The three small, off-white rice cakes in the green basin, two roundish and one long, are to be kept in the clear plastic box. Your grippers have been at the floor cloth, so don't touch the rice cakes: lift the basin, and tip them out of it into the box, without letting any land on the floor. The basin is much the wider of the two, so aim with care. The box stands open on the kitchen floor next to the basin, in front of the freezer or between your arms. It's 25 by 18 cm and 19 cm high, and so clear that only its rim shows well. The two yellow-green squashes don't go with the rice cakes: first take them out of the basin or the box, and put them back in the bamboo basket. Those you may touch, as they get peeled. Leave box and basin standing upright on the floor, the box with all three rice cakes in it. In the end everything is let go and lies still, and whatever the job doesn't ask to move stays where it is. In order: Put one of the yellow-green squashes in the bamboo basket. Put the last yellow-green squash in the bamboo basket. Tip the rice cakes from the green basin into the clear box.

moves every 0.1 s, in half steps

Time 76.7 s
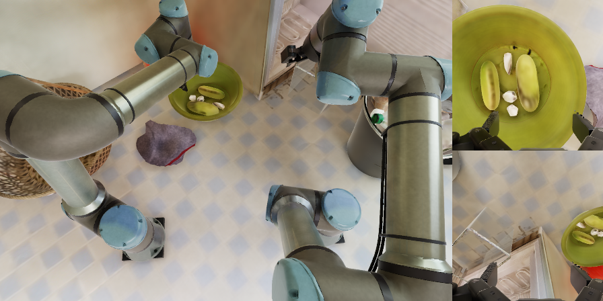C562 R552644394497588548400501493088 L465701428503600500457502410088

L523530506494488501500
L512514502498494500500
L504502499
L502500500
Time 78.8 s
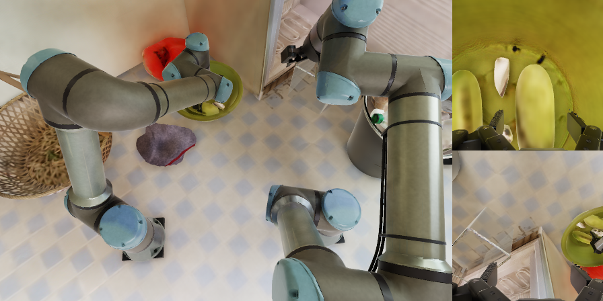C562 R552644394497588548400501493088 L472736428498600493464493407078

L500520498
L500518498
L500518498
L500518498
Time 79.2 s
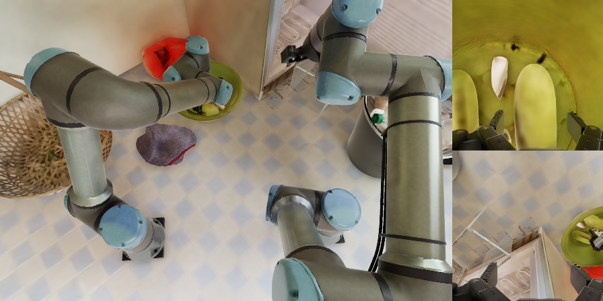C562 R552644394497588548400501493088 L472739427498600493464493407078

L500516498
L500516498
L500510498
L500510498
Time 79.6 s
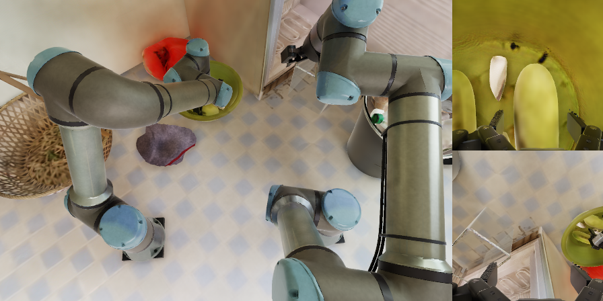C562 R552644394497588548400501493088 L472741427498600493464493407078

L500510498
L500512500
L500508500
L500508498
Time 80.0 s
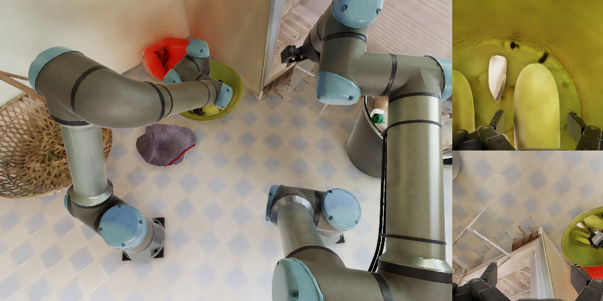C562 R552644394497588548400501493088 L472742427498600493464493407078

L500508498
L500508498
L502506500500500498460
L502504498500500498460
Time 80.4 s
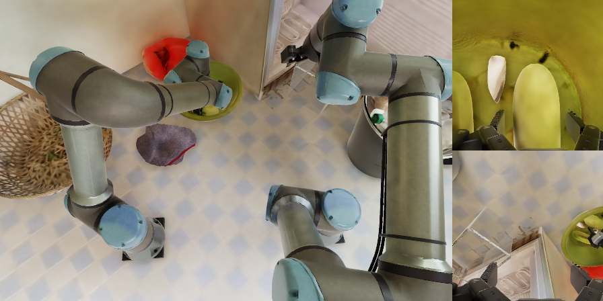C562 R552644394497588548400501493088 L472743427499600494464494407068

L500502498500500500460
L498502498500500500460
L498502500500500500460
L500502500500500500460
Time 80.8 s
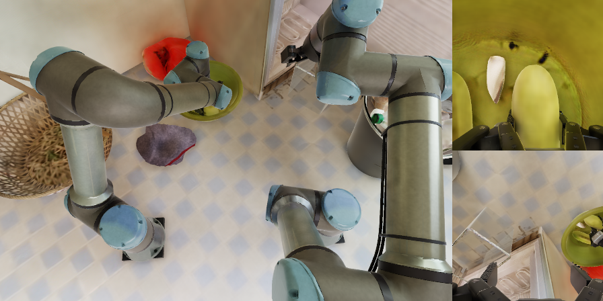C562 R552644394497588548400501493088 L472743427499600494464494407048

L500500500500500500460
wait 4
L500490500
L500480502
L500482502
L501488504
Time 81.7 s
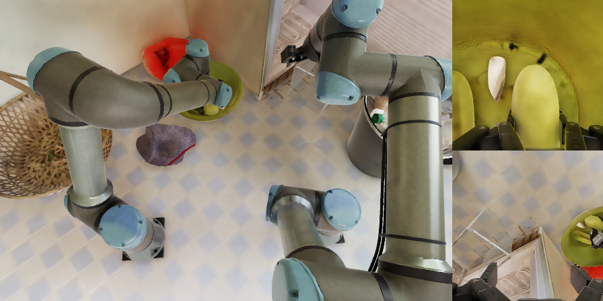C562 R552644394497588548400501493088 L472741427499600493464493407048

L500496502
L500496502
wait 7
L500480500500498500490
L501428496500492498490
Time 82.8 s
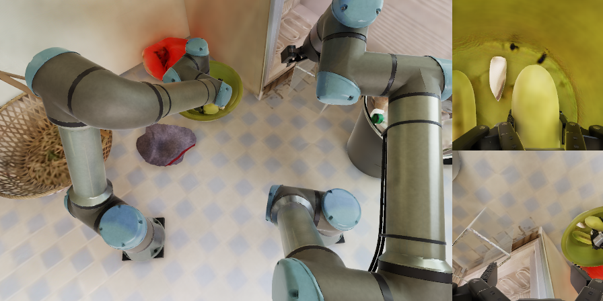C562 R552644394497588548400501493088 L472739427499600493464493407048

L498362486500484498490
L491312473499478496490
L483300458499478496490
L480322453499480496490
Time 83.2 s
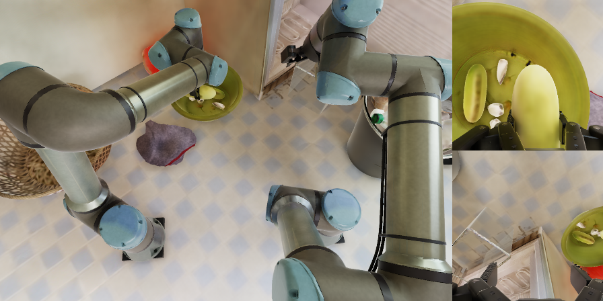C562 R552644394497588548400501493088 L470707422502600493476494403048

L484380462500486498490
L491444481500494498490
L497488494
hold
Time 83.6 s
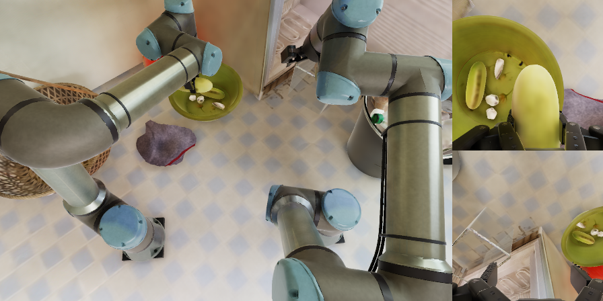C562 R552644394497588548400501493088 L468695418503600493480494402048

hold
hold
L486496498500494500490
L444480491502480500490
L383458479504460497490
